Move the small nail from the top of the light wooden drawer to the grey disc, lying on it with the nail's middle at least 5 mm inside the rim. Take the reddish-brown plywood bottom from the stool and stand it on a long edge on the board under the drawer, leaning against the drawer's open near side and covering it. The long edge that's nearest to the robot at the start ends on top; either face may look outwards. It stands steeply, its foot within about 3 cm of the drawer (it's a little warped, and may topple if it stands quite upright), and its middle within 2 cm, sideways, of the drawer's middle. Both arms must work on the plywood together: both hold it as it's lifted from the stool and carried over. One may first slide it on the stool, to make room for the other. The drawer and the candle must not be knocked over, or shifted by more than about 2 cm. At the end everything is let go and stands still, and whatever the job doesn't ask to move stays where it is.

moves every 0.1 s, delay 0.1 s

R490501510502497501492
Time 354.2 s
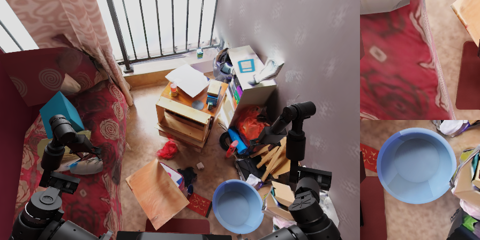C558 R612758360501600502600499501087e637727314 L385760346500600499600500499087e359732307

R479502518503494502493 L500498502
R467502529505491503490 L500498502
R460503536507489504495e493492510
R454504541508488505491e492491510
R452504544508486505494
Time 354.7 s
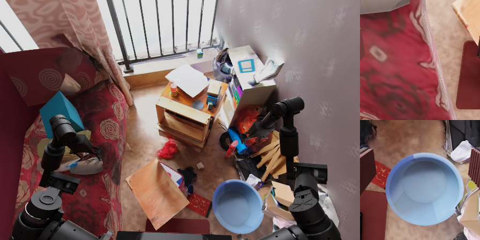C558 R598759375496599512599502515074e633725318 L385760345499600499600500498087e359732307

R451505544508486504491
R450505544508487505495
R449506544508487505491
R449508544508487505495
R449509544508487505491
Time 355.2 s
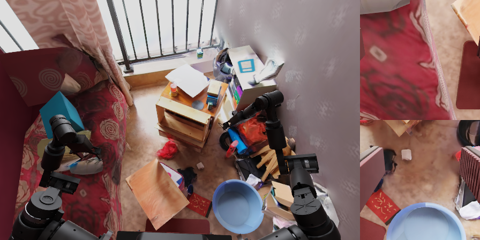C558 R570762403482595527590504543058e622721324 L385760345499600499600500498087e359732307

R449509544508488505495
R449511543508488505491
R450513543508487505494
R452514540507488505491
R453515538506489505495
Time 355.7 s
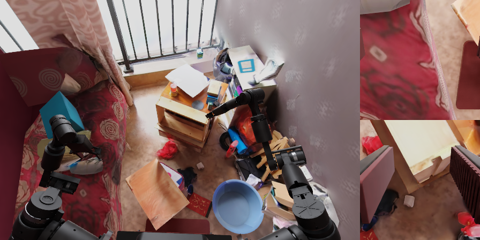C558 R547766426469588536578502562046e611718328 L385760345499600499600500498087e359732307

R461513530505491504500
R468512523504493504500
R477509515502495503500
R484506508500498502500
R491502502
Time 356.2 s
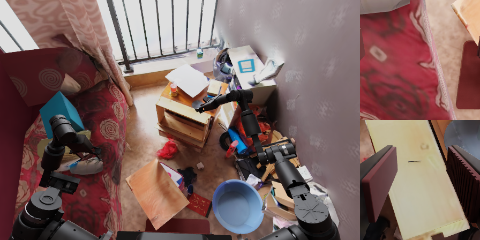C558 R533772440461583539569498573042e599712331 L385760345499600499600500498087e359732307

R495502498
R497502497
R497502497
R497501497
R497501497
R499501499
hold
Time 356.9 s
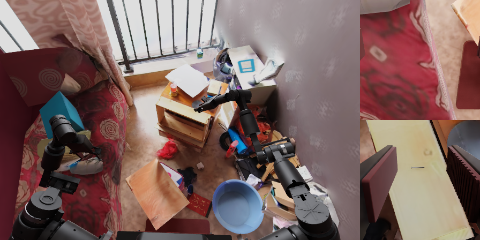C558 R531772441460583539568499573042e598711332 L385760345499600499600500498087e359732307

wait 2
R498507501501499501500
R496513502
R494521502500499501500
R493524503501499502500
R494524502
R495521502500499501500
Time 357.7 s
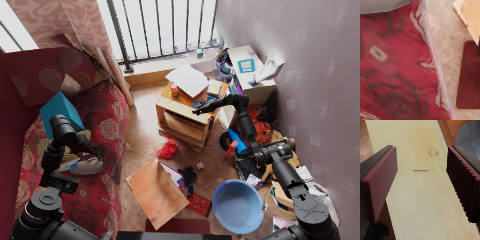C558 R528782442457581540567499575042e595712331 L385760345499600499600500498087e359732307

R497516501
R498511500
R499508500500500500495
R500507500500500500495
R500506500500500501494
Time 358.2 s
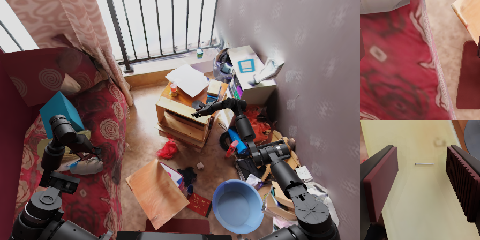C558 R527788442457581539566499575039e593713330 L385760345499600499600500498087e359732307

R500506500
R500504499500501500495
R500502499500501500494
R500502499500499499494
hold
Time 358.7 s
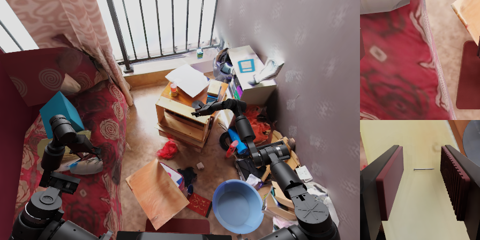C558 R526788443455580540566499575030e593713330 L385760345499600499600500498087e359732307

R501502499
R501502499
R501502499
R501502499
R501502500
R501502499
R501502499
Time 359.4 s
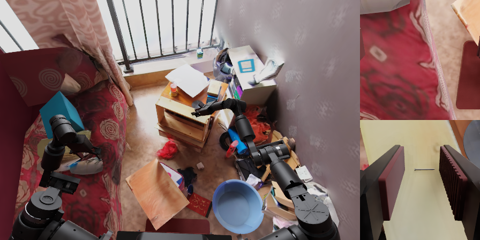C558 R526788443455580540566499575030e593712330 L385760345499600499600500498087e359732307

R501502499
hold
R501502499
R501502499
hold
R501502499
R502502500500500500495
R502501501500500500495
R502501501500500500495
R502502500500500500495
R501502500500500500495
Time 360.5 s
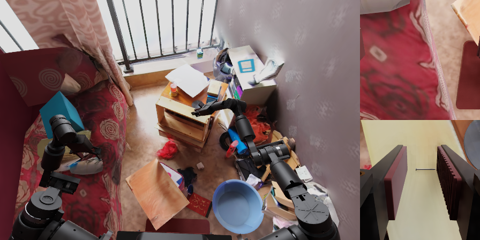C558 R526788443455580540566500575024e593712330 L385760345499600499600500498087e359732307

R501502500500500499495
R502502499500500499495
R502502499500500499495
R502503499499500499495
R501503499
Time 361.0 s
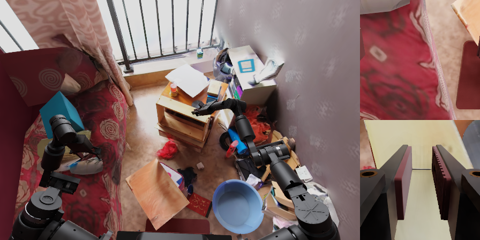C558 R526788444455580540567500575017e593713330 L385760345499600499600500498087e359732307

R501503499
R502502499
R502502499500500500508
R502502499
R502503499
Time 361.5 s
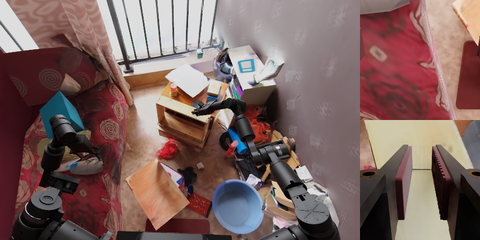C558 R526788444455580540567500575017e593712330 L385760345499600499600500498087e359732307

R501503499
R501503499
R502502499
R502502499
R502503499
R502498499
R501493499
R500486502
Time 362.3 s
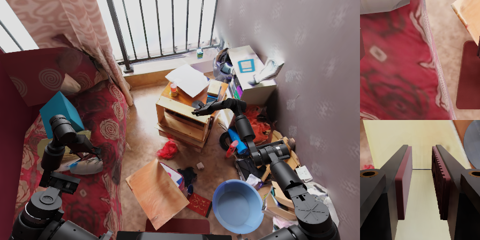C558 R527788443456580539566500575017e593712331 L385760345499600499600500498087e359732307

R499479506
R499485505
R499495502
hold
hold
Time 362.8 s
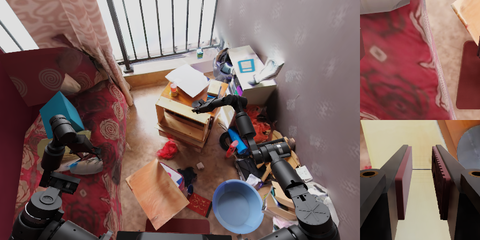C558 R526782444456580540566499575017e593712331 L385760345499600499600500498087e359732307

hold
R503497507503506501500
R505496512505513502500
R508496515507517503500
R509496517508520503500
R509497518509520503500
R508497517509519503500
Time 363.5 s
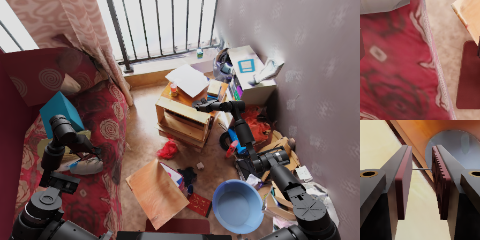C558 R531780452467573560586498551017e594721325 L385760345499600499600500498087e359732307

R508499518509520503500
R508500519509520503500
R505511519507517502500
R504521520506515501500
R499527514503508500500
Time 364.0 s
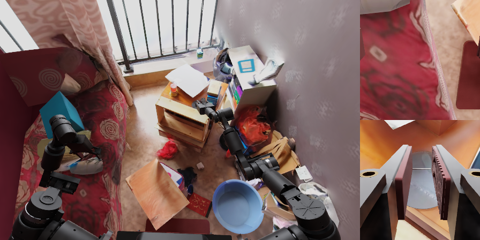C558 R536783463488561578599500515017e585725319 L385760345499600499600500498087e359732307

R495529508
R498524505
R499516503
R500509502
R499505501
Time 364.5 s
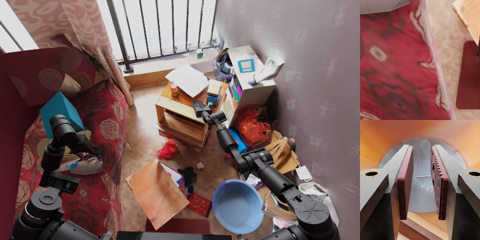C558 R535795466491560580599499512015e576716323 L385760345499600499600500498087e359732307

R500502501
hold
hold
hold
R500500500500500500514
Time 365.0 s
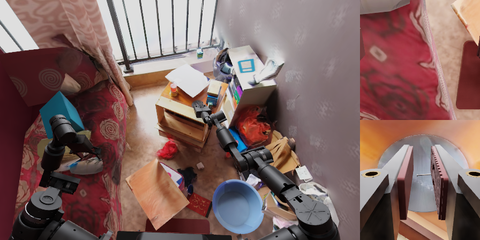C558 R535795466491560580599499512015e575714324 L385760345499600499600500498087e359732307

R500500500500500501514
R500500500500500500510
hold
R500497497
R501492496
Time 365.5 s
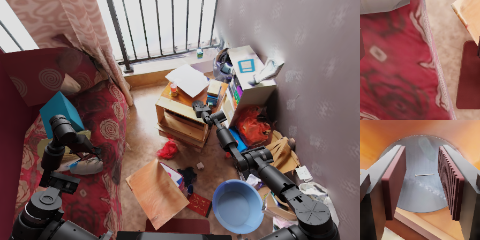C558 R535794467491559580599499511027e577716323 L385760345499600499600500498087e359732307

R501485490
R502478485
R502476482
R502476482
R501486490
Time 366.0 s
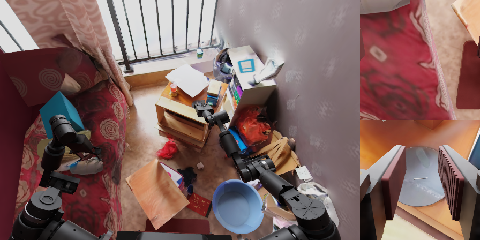C558 R537783460492560580599499511027e582727317 L385760345499600499600500498087e359732307

R500497497
hold
hold
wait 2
R501493487501498499500 L505511503500506500494
R503486474503496498500 L511522506500513500494
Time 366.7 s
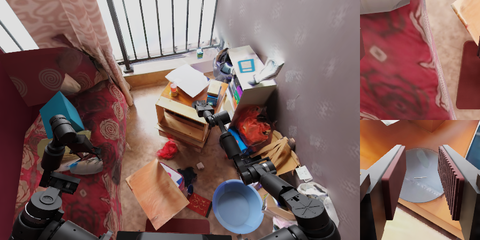C558 R536781458491559580599499512027e585731313 L386761346500600499600500496087e358732306

R507483459506492495505 L515534508500518500488e484499486
R509481449508488491505 L519541510500522500488e485499486
R512486444511484488505 L519548509499525501488
R513490443513482487500 L520552510499526501488
R514497447513481486500 L520553509500527501488
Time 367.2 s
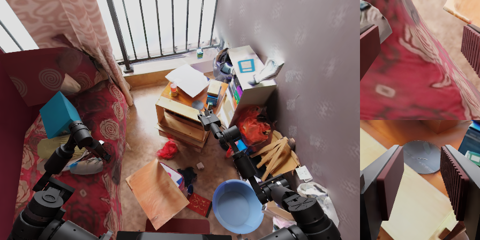C558 R539772435482549585593481531031e606745297 L396781352500600500590500456065e354733300

R513500453513481486500 L520553508500527501488
R514504458513481486505 L518554506499527500488
R513505460514481486505 L516554505499527500488
R513508462514481485506 L514555503500526501488
R512509463513480485500 L513556502500527500488
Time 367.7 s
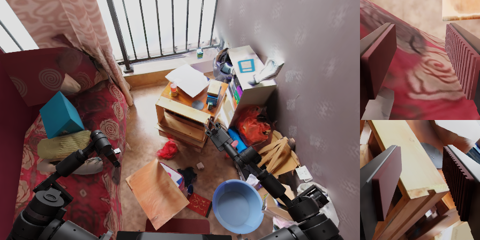C558 R545771411461533586569449551036e642743282 L406809356500600500554500416040e355734297

R512511462513480485500 L510556498499527500488
R511514459513481485500 L507555496500526501488
R509520451513481486505 L504546495500521500488
R508524445513481486505 L501539494499517500488
R506529439512483487505 L499527496500512500490
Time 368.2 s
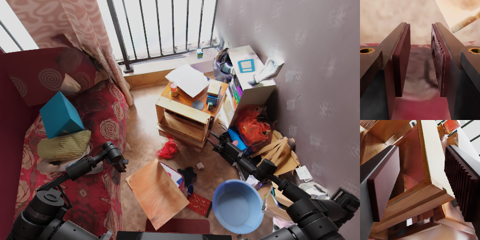C558 R548778388439526575531421553040e664730272 L411836355501600500509500400015e357737295

R504532436511484488500 L499518496500507500494
R502534436509486490500 L500509497500503500500
R500534437507488491500 L500503499
R498534437506490493505
R497535438505492494505
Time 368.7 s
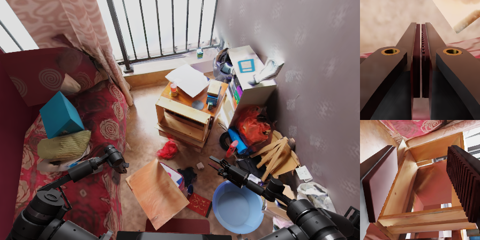C558 R549794355425527561500408540043e668729252 L410843354501600500500500400001e357737295

R497536438504493495505
R496536438504493495500e487503464
R495537439504494496500e484503466
R494537439502495497500
R493536439502496497500
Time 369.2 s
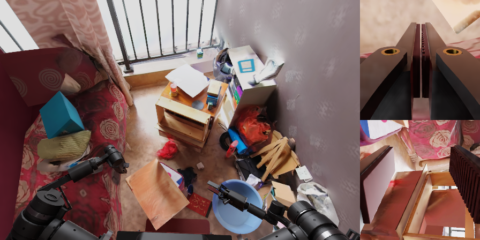C558 R547813323420529553485405529047e661731232 L410843354501600500500500400001e357737295

R493536439502496497500
R493537440501496498500
R492537440501497498500
R491536441501498498500
R491536442501498498500
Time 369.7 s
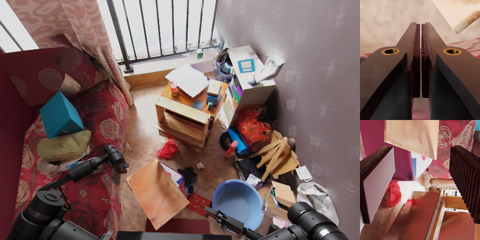C558 R543832291418531548478405522047e647735218 L410843354501600500500500400001e357737295

R493530453500498499500
R493524462499499500500
R495517474500499499500
R497512483
R499506492
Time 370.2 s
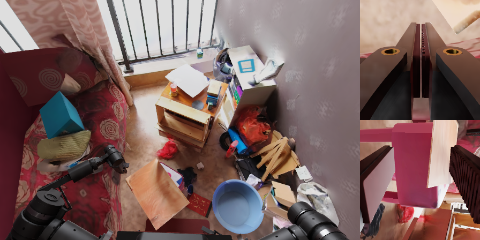C558 R539845269417532545475405520047e635738213 L410843354501600500500500400001e358737295

R500502498
hold
hold
L500512500
L500523500
L501532497
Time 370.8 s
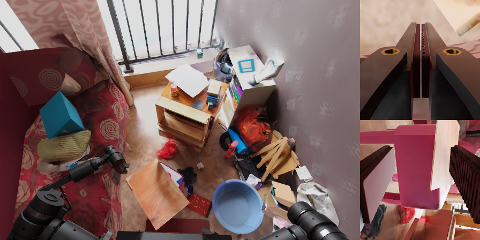C558 R539846268417532545475406521047e633739213 L410846354501600500500500400001e358738294

L502538496
L504526483
L505511471
L500504463
L496502460
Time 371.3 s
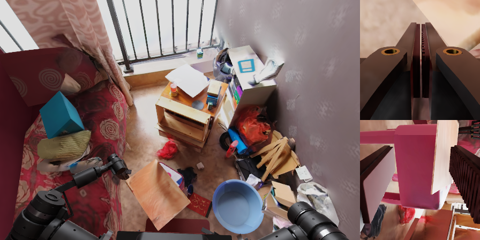C558 R539846268417532545475405521047e633739213 L412858346501600500500500400001e360741289

L496501458
L497501458
L500501458
L502501459
L505501459
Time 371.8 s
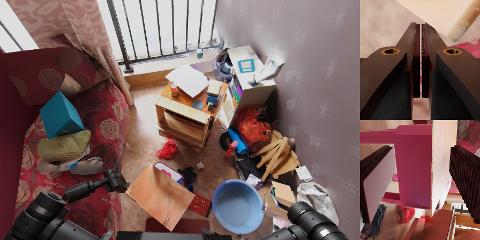C558 R539846268417532545475405521047e633739213 L412858323501600500500500400001e353742273

L508500459
L511500460
L513501460
L513501466
L512500471
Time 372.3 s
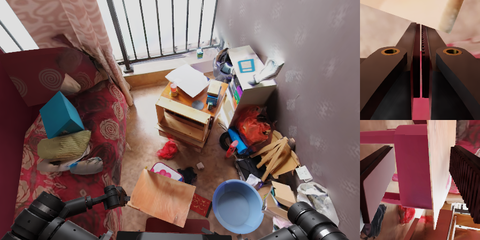C558 R539846268417532545475405521047e633739213 L417858305501600500500500400001e352742263

L509500479
L507501484
L502488494505500501500
L499474502510499501500
L499466498516498501500
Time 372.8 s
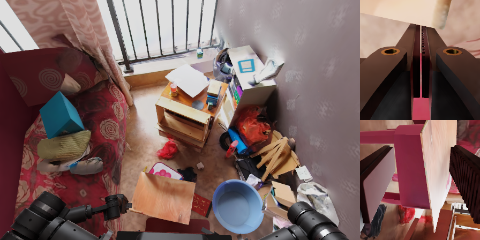C558 R539846268417532545475405521047e633739213 L420854298500600505501505400001e352742255

L499463494521497502500
L500479491512500501500
L501496493
hold
hold
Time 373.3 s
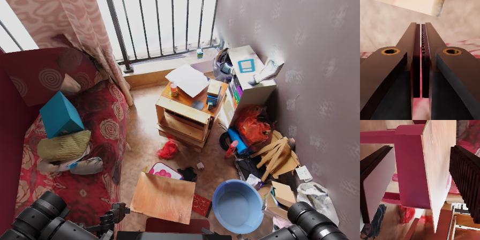C558 R539846268417532545475405521047e633739213 L420844296498597525503525403001e349738242

hold
L499494502505499501511
L498488505510498501511
L502488493515498501520
L506489483519498502514
L513492468521498502521
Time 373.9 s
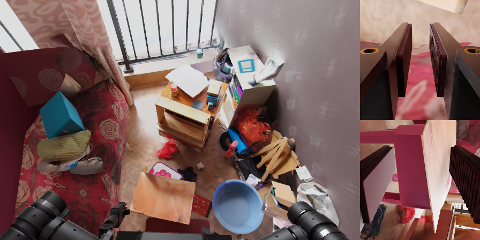C558 R539846268417532545475405521047e633739213 L420839298496590543507544410018e351737235

L518494462523498502514
L520500460523499503521
L520504464522498503514
L518513477518499503511
L516521488515500502500
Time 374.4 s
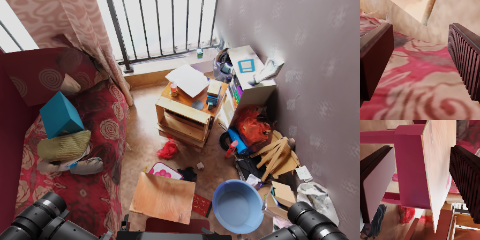C558 R539846268417532545475405521047e633739213 L429840279489563577510578438047e370740221

L510519498509500502500
L507514503504501502500
L503507503e511506509
L501502501e503504507
hold
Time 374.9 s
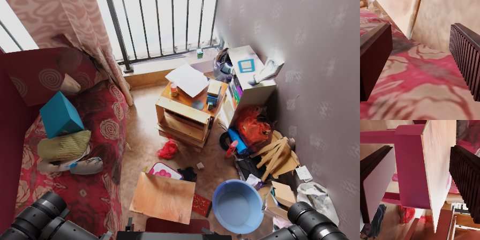C558 R539846268417532545475405521047e633739213 L431846279488555582509583445048e384745222

hold
hold
R492502505501501500500 L501501506501500500500
R485504509501502500500 L501503511502500500500
R478507514501503500500 L501506516503500500500
R473509518501504499500 L501507520
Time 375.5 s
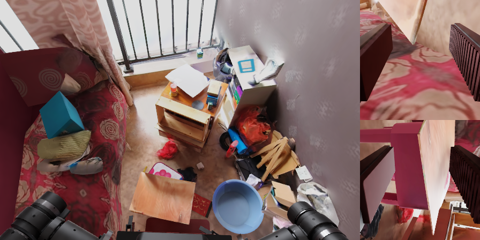C558 R534847271418531548475405520047e628741214 L432847283488553584509585448048e385746226

R468510521500504499500 L500509523502500500500e506509520
R466510522501503500500 L499511525e507510523
R470509519501502500496 L500510523501501500495
R475508516 L499508518501500500495
R482506512500501500495e492508516 L499507512501500500492
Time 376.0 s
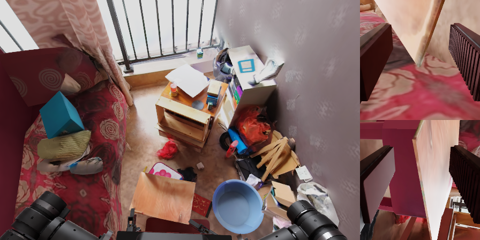C558 R520852280420532552475405520045e617747219 L432851293488551585509586450046e387750233

R488504509e497506514 L499505509
R494502503500500500492 L500502505500500500492
R498501501500500500495 L500500501500500500492e501502506
R499500500500500500492 L500500500500500500492e501502506
R500500500500500500492 L501500501500500500492
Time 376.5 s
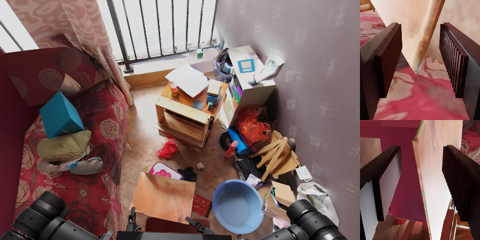C558 R516854284421532552474405519035e614749223 L431853296488551585509586450031e388750235

R500500500500500500495 L500500500500500500492
R500500500500500500492 L500500500500500500492
R500500500500500500492 L500500500500500500492
R500500500500500500492 L500500500500500500492
R500500500500500500492 L500500500500500500492
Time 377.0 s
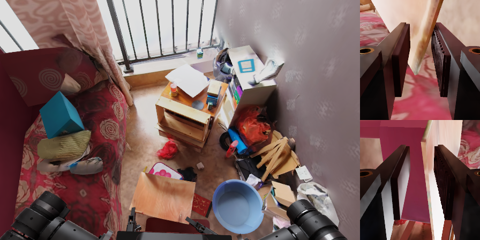C558 R516854284421532552474405519020e614749223 L431853296488551585509586450018e388751236

R500500500500500500492 L500500500500500500495
R500500500500500500493 L500500500500499499495
R500501500500500500495 L500500500500499499506
R500501500500500500495
R500500500499500500495
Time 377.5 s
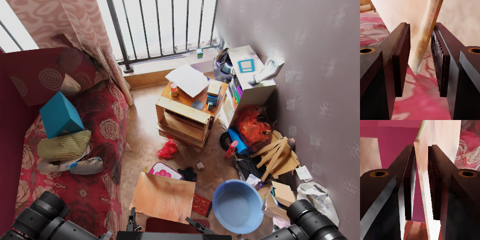C558 R516853284421531553475405518010e614749223 L431853296488551585508586450018e388751236

R500500499499500500495
R500500500499500501495
R500501500499500501506
hold
hold
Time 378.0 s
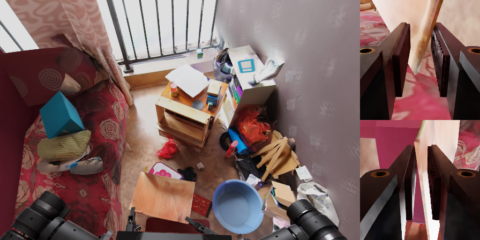C558 R515853284421531552475405518009e614749224 L430853296487550585509586450018e388751236

hold
hold
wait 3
R501494500499501502490 L500493500501501502490
R501487501497501504491 L500487501503501504490
R501479502495501506491 L500479502504501506490
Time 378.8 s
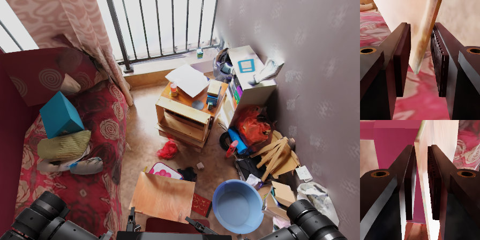C558 R515850284420530552479405522009e617748223 L430851297486549586505587452015e388751236

R502473503495501508492 L501472503505502508491
R503470504494500510492 L502468505506502508492
R503468506493501510494e529494503 L502467507507502508493e501503510
R502470507494501509495 L502469509507502508494e501504513
R501473507495500509495 L504472511506503508495
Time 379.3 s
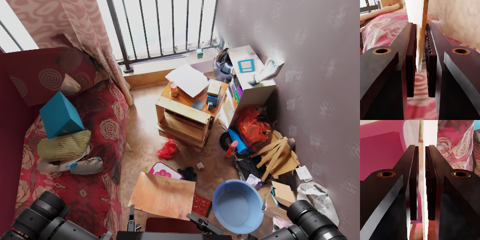C558 R517835288417522551497407536004e629745222 L432834299483536592488592461005e386751238

R502469508496500505500 L502469511500502505500
R501463508496500502500 L501465511496501502500
R500458516495500501514 L499461522493501501500
R500458525494501501496 L500460533492501501500
R500462531495501502495 L501464543492501500497e474498537
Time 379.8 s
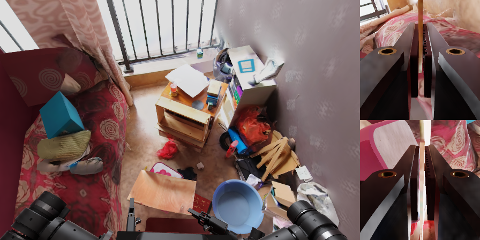C558 R518819296417525550503413549005e644739225 L433816309484543589481587455003e376751247

R501467535495501502495 L501470547492502501497e479498540
R501472539495502501500 L503474551493503501497
R500475540495502501500 L503477553493503501497
R499478541495502502500 L502480554493503502497
R500481542496502502514 L503482555494503502497
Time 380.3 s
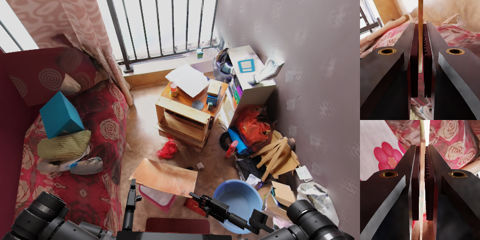C558 R519807316419530551509421561003e655737240 L435804335488555582475579443003e367749265

R500483543496502501496 L504485555494503501497
R500484543496502501495 L504486556494503501497
R500485544496502501495 L504487556494503502497
R500486544496502501500 L504488556494503502497
R500487545496502501500 L505490557494503502497
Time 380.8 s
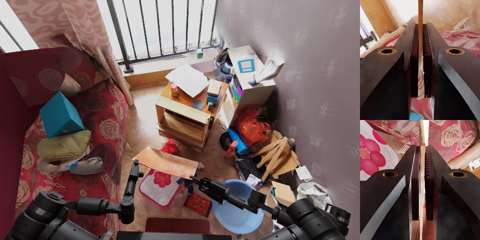C558 R520800339421533552516430570004e659736262 L437798363490565575469570435003e367745284

R501488545496502502500 L506491557494503502497
R502489546496502502514 L507492557494503502497e510484543
R503491546496502501496 L508494557494503502497e511481543
R503493547496502501495 L509496558494503502497
R504495548496502501495 L509497558494503502497
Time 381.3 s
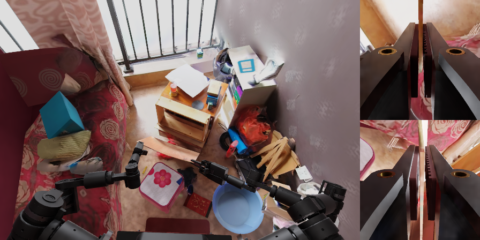C558 R522797362423537552523440577003e659729285 L441797393492574567463560429003e374738304

R506499547496501501500 L510501555494502502497
R507502546496500501500 L511505553494502502497
R508505539497500501500 L511507544496501502497
R507506532499500501514 L510508535497501501497
R505506521500500501496 L507508522497501501497
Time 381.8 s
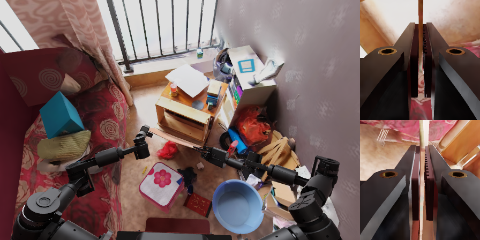C558 R526800384423539551528449581004e656719304 L447801417492580560459552425003e385730318

R503505514500499500495 L504506515
R500502506501498499495e495494509 L503503507
R499498502 L501501501
R498498500
R498498499
